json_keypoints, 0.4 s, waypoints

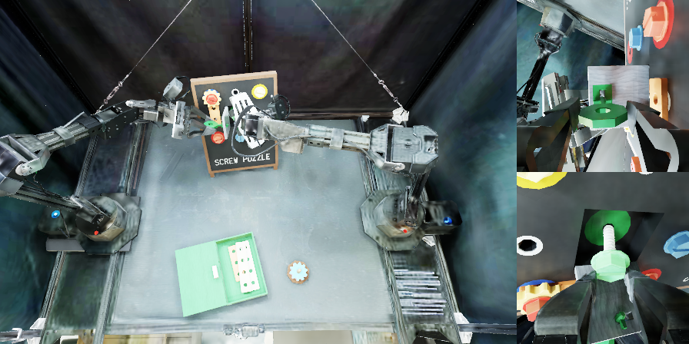R 255 43 240, 66 36 -67, -58 -32 -75, 23. L 222 110 243, 0 -95 -31, 91 13 -39, 40. Camera -286 -20 962, 44 -1 -90, -1 -100 0
{"right": {"points": [176.0, 0.5, 319.8, 267.3, 50.1, 256.0, 242.3, 36.3, 223.9]}, "left": {"points": [221.8, 223.9, 279.7, 249.1, 113.4, 231.3, 194.8, 105.8, 254.7]}}

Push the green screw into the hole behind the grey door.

{"right": {"points": [185.0, -0.2, 319.5, 270.6, 44.2, 247.4, 259.0, 37.9, 232.5]}, "left": {"points": [224.9, 224.0, 282.2, 234.9, 110.7, 242.7, 216.8, 108.0, 250.9]}}
